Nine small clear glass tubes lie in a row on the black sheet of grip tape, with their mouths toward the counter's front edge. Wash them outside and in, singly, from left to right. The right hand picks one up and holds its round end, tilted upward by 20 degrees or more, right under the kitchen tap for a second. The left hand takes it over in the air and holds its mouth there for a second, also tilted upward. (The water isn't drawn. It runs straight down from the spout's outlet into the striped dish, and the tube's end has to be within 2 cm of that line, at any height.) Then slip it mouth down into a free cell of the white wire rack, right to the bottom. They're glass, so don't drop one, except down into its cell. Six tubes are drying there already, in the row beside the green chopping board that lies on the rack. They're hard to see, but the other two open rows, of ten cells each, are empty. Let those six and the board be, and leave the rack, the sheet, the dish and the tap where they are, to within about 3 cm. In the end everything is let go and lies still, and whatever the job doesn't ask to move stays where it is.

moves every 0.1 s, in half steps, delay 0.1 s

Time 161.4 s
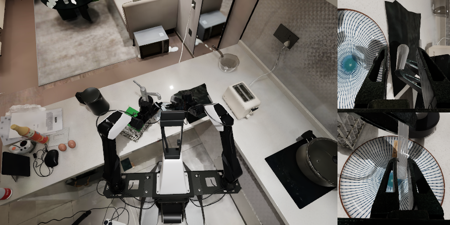C563 R502737382414544527530500595010 L494732388550542575553416512030

L496500503
L496500503
L496500503
L496500503
L496500503
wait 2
L497500501502500501471
L500500500500500500471
L500502500500500500484
L498502499500500500491
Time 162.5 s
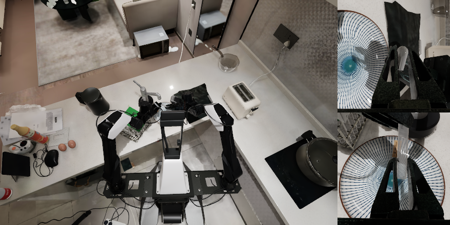C563 R502737382414544527530500595010 L494731388551542575553416512011

L498502499500500500491
L497502501499500502491
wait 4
R500500500500500500514
R500500500500500500513
R500500500500500500510
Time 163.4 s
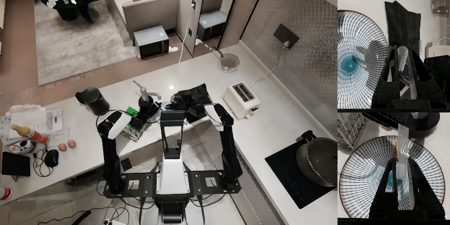C563 R502737382414544527530500595015 L494732388551543575553416512011

L503496499
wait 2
R514492496
R530486491
R552478492499504497500 L486494492493496496491
R568474501497508496500 L472490485485492494491
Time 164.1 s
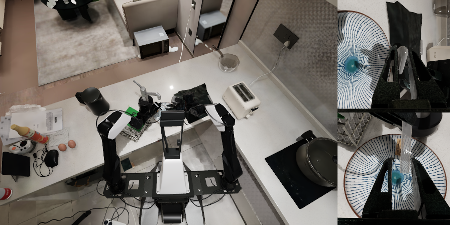C563 R504736380414544526529501596020 L494732388550544575553416513011

R575478509496514495500 L459478480479488493491
R577486517495518493500 L450476479477486492491
R577494522493520492500 L448474478475486491491
R576496523493522492500 L450474479475488491491
R575498525491522491500 L469480490471472470491
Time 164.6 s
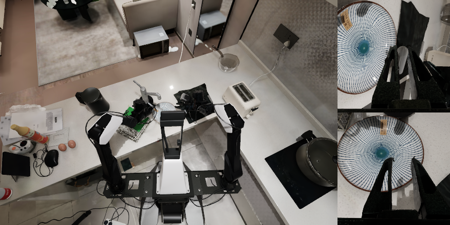C563 R521734383420549534540503591020 L484729382546556569545418536011

R575500525492522489500 L487484502466456450491
R576500528492522489500 L499496502463452443491
R576498528491522491500 L499500502463452443491
R575498530491524491500 L500500500463452443491
R575500530492524489500 L500500500463452443491
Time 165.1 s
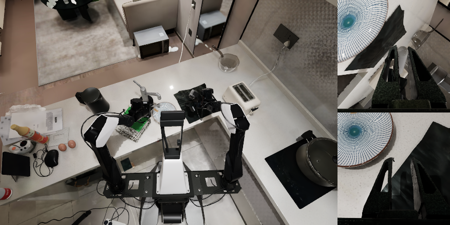C563 R538735389431559542556506583020 L481727381546558568486429569011

R573500529494524490500 L500500500463452443491
R573502529493524492500 L499498502463452443491
R573502529491522491500 L499498502479474468491
R575504530490524490500 L500498500497494494491
R574506531491524491500
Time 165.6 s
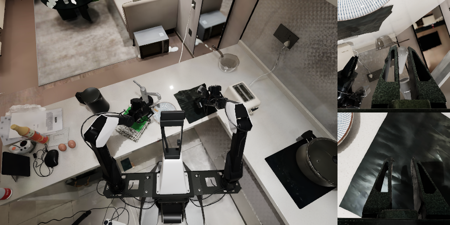C563 R554735396445567550571506571020 L481727381545558568439465571011

R573512529490522490500
R574516527490524490500
R574516527490524490500
R572516526490522490500
R572518528490522490500
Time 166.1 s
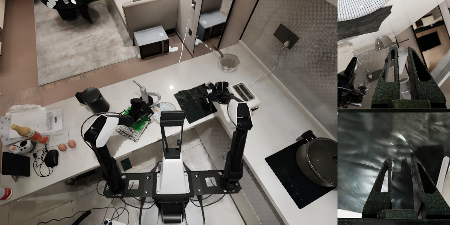C563 R571736402460574554583504556020 L481727381545558568438465570011

R566520525491522491500
R561522522490520492500
R550522516490516492500
R546522516492514493500
R535522510493512496500
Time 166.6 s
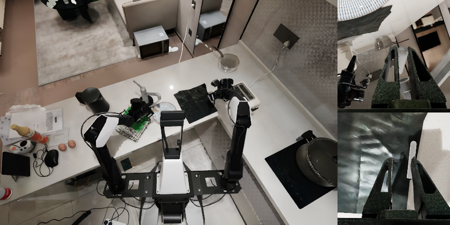C563 R584739408473580554590501543020 L481727381545558568438465570011

R532524508495510497500
R522524505496506498500 L499500502521528532491
R515526501496506498500 L500500500542554564491
R509524500 L501500498548562572491
R505522498 L501502498548562572491
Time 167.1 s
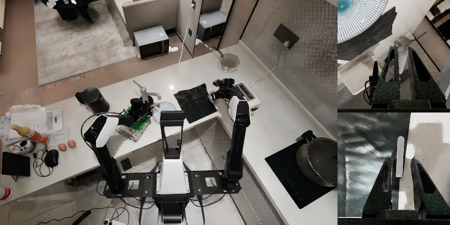C563 R589743410478581554592500538020 L481727382545557569473435572011

R505522498 L500502500548562572491
R505524498 L500502500547562573491
R504524500 L498502499547560573491
R504522497 L498502499547560573491
R504516497 L500500500549562572491
